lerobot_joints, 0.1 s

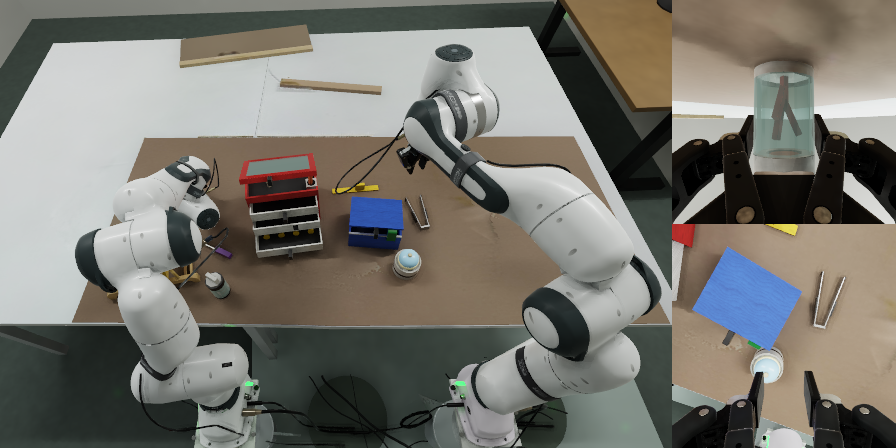R joints 24 -3 -2 -94 1 92 -2, 494 -162 359, 3 1 -100, 42 -91 0, 35. L joints 7 21 7 -120 137 152 27, 664 613 53, 70 54 -47, -61 79 0, 54. Camera -143 49 1130, 51 0 -86, 0 -100 -1
{"right_j1.pos": 24.2, "right_j2.pos": -3.2, "right_j3.pos": -2.1, "right_j4.pos": -94.1, "right_j5.pos": 0.7, "right_j6.pos": 92.4, "right_j7.pos": -1.7, "right_grip.pos": 40, "left_j1.pos": 6.5, "left_j2.pos": 20.7, "left_j3.pos": 7.0, "left_j4.pos": -119.7, "left_j5.pos": 136.8, "left_j6.pos": 152.3, "left_j7.pos": 26.6, "left_grip.pos": 62}

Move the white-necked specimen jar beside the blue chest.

{"right_j1.pos": 24.2, "right_j2.pos": -3.2, "right_j3.pos": -2.1, "right_j4.pos": -94.1, "right_j5.pos": 0.7, "right_j6.pos": 92.4, "right_j7.pos": -1.6, "right_grip.pos": 41, "left_j1.pos": 5.6, "left_j2.pos": 13.2, "left_j3.pos": 7.9, "left_j4.pos": -124.7, "left_j5.pos": 133.6, "left_j6.pos": 156.1, "left_j7.pos": 30.9, "left_grip.pos": 16}
